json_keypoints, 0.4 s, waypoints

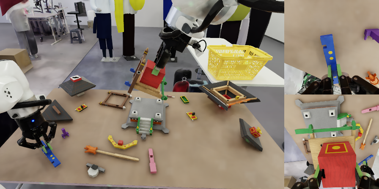R 454 -23 312, 4 36 -93, -100 8 -1, 69. L 267 386 50, -15 -19 -97, 78 -63 0, 13. Camera -101 18 577, 82 1 -57, 3 -100 2
{"right": {"points": [450.0, -66.1, 424.0, 498.6, -26.5, 312.5, 410.2, -19.3, 311.8]}, "left": {"points": [284.9, 408.3, 166.6, 279.9, 375.4, 50.1, 254.0, 396.4, 50.1]}}

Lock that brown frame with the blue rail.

{"right": {"points": [450.1, -66.0, 424.0, 478.7, -24.8, 312.3, 430.2, -20.9, 311.9]}, "left": {"points": [313.3, 378.6, 297.5, 306.9, 329.8, 187.6, 293.1, 344.3, 183.8]}}
